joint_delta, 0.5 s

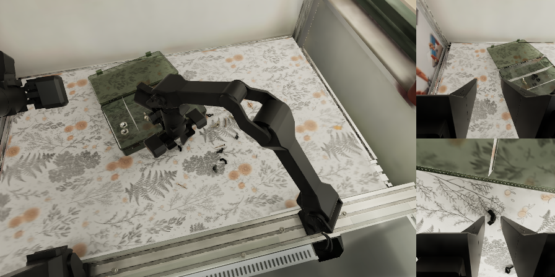R joints 45 131 104 -63 0 19, 309 2 21, 0 0 -100, 44 -90 0, 23. L joints -1 71 74 -46 0 0, 352 300 282, 74 -1 -67, -2 -100 -1, 35. Camera -119 7 716, 52 -12 -84, -23 -97 0

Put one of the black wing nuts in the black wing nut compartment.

R500504488515500500499 L500500500500500500499
